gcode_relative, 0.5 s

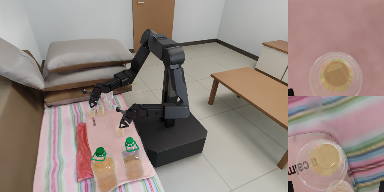R 660 -96 128, 38 -15 -91, -34 -94 1, 82. L 487 203 117, 50 -28 -82, -50 -87 0, 83. Base. Camera 673 1168 1018, -28 -77 -56, -94 34 0

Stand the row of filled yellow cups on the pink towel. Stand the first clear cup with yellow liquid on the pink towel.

T1 G91 G1 X1.4 Y7.2 Z1.6 A1.1 B0.3 C0.4 S82.8
T2 G91 G1 X-0.9 Y3.9 Z0.0 A0.4 B0.0 C0.0 S82.8
